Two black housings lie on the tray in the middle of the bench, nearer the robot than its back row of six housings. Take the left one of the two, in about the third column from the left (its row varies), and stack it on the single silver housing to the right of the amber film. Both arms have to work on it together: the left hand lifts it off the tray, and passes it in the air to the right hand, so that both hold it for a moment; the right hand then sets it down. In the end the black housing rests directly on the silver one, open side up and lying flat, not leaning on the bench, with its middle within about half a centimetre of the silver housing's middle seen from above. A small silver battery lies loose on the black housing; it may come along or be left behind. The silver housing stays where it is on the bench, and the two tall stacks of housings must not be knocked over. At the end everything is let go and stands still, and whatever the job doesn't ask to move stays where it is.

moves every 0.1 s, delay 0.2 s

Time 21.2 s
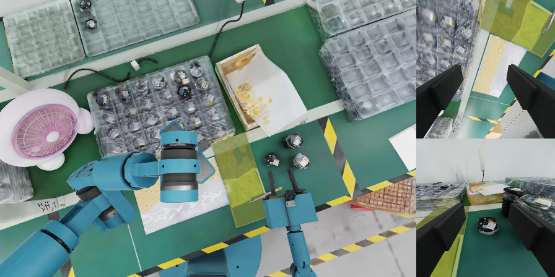C580 R556698257484514598599500516057e624684132 L489670263500600499563499422059e434641247

hold
hold
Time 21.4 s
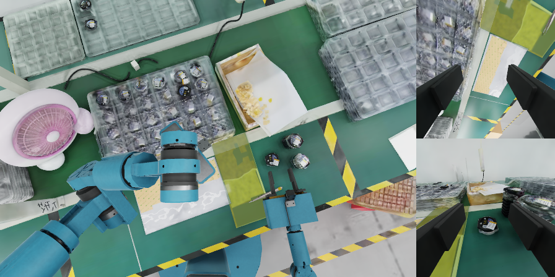C580 R556698257484514598599500516057e624684132 L489670263500600499563499422059e434641247

hold
hold
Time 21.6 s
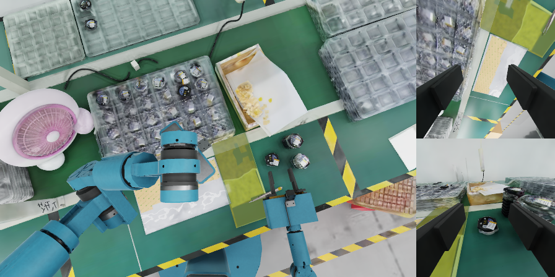C580 R556698257484514598599500516057e624684132 L489670263500600499563499422059e434641247

hold
hold
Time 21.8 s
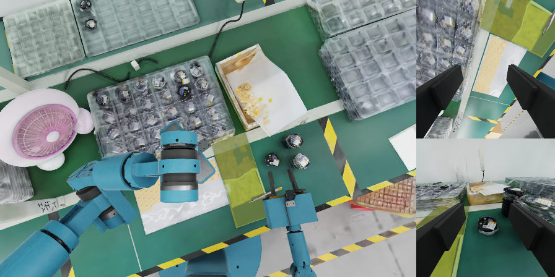C580 R556698257484514598599500516057e624684132 L489670263500600499563499422059e434641247

hold
hold
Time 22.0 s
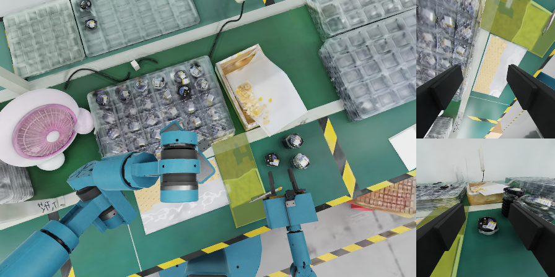C580 R556698257484514598599500516057e624684132 L489670263500600499563499422059e434641247

done
